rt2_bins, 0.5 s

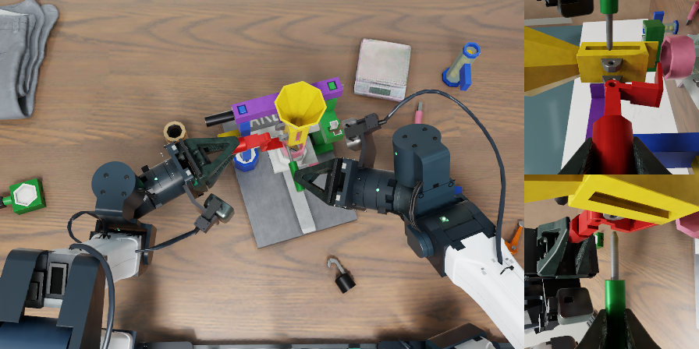R 265 -24 207, 30 86 -40, 17 -47 -87, 11. L 317 84 204, 50 -87 2, 4 0 -100, 21. Camera 22 38 925, 33 0 -95, 0 -100 0

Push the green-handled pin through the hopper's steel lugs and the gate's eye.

0 134 130 127 128 128 128 255 131 121 129 128 127 129 255
